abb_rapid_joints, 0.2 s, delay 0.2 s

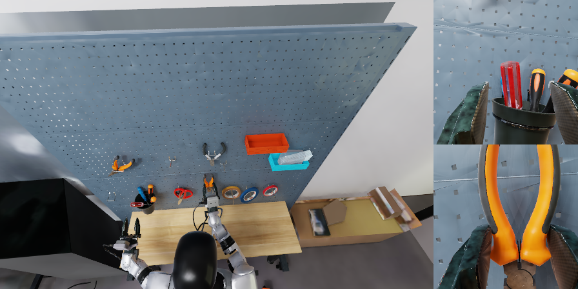R joints -39 -2 24 2 7 0 -21, 395 -19 341, 93 14 33, 15 -99 -2, 42. L joints -12 8 58 10 -34 -18 -59, 248 333 289, 88 0 48, -3 -100 6, 45. Camera -47 -51 1145, 66 -1 -75, -2 -100 -1
T_ROB_R: MoveAbsJ [-38.5,-1.5,23.8,1.9,6.8,-0.4,-20.9], vmax, fine, tool0;
T_ROB_R: g_MoveTo 42.4;
T_ROB_L: MoveAbsJ [-12.3,8.2,57.6,9.9,-33.6,-18.2,-59.3], vmax, fine, tool0;
T_ROB_L: g_MoveTo 45.1;

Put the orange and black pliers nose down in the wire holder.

T_ROB_R: MoveAbsJ [-41.4,-0.8,22.5,11.3,6.8,-7.3,-19.5], vmax, fine, tool0;
T_ROB_R: g_MoveTo 0.0;
T_ROB_L: g_MoveTo 46.1;
